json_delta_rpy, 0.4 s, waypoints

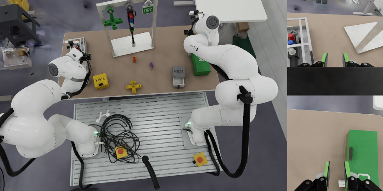R 598 -390 185, 54 2 -84, 5 -100 1, 30. L 506 340 161, 69 -26 -67, -20 -96 18, 35. Camera -182 3 1127, 34 -2 -94, -9 -100 -1

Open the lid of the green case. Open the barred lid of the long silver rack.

{"right": {"position": {"x": 10.0, "y": -47.6, "z": -54.5}, "rotation": {"roll": 0.3, "pitch": 1.0, "yaw": -5.1}}, "left": {"position": {"x": 12.6, "y": 47.0, "z": -32.9}, "rotation": {"roll": 13.1, "pitch": 12.6, "yaw": 17.0}, "grip": 0.41}}
